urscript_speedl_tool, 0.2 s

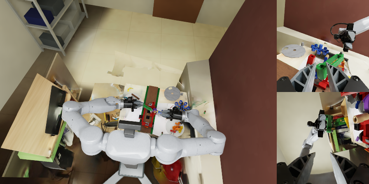R 194 1142 437, -99 7 12, 3 97 -26, 27. L 57 1178 526, 98 16 8, 13 -29 -95, 19. Camera 1355, 2 88 48, 100 -2 0

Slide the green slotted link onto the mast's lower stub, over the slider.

speedl(in_tool([-0.003, 0.005, 0.000, 0.00, 0.01, 0.01]), a=5) # right
rq_move(171) # right
speedl(in_tool([0.024, 0.041, 0.032, -0.19, 0.04, 0.13]), a=5) # left
rq_move(255) # left
